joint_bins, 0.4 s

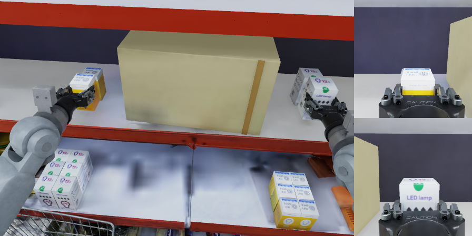R joints -20 27 16 102 73 -31 26, 680 -444 455, 99 -13 -3, -12 -99 1, 61. L joints -5 -39 5 -99 -83 41 -35, 722 277 454, 98 -10 -16, -10 -100 0, 54. Camera 2 11 913, 77 -3 -63, -2 -100 2

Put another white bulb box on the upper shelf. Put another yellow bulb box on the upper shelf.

138 123 103 108 130 143 111 140 121 139 156 135 125 107 139 121
